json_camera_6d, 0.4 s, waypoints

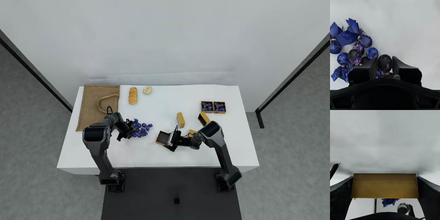R 20 206 1170, -72 6 69, -36 82 -44, 85. L -234 168 1130, 20 56 81, -51 76 -40, 27. Camera 1141, 0 -48 -88
{"right": {"position": [0.020, 0.206, 1.170], "rotation": [0.595, 0.571, 0.565, -0.363, 0.819, -0.445], "gripper": 0.085}, "left": {"position": [-0.234, 0.168, 1.130], "rotation": [0.839, 0.328, -0.434, -0.506, 0.764, -0.400], "gripper": 0.027}}

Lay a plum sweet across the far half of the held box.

{"right": {"position": [0.020, 0.206, 1.170], "rotation": [0.595, 0.571, 0.566, -0.363, 0.819, -0.445], "gripper": 0.083}, "left": {"position": [-0.219, 0.158, 1.105], "rotation": [0.828, 0.316, -0.463, -0.513, 0.760, -0.400], "gripper": 0.021}}
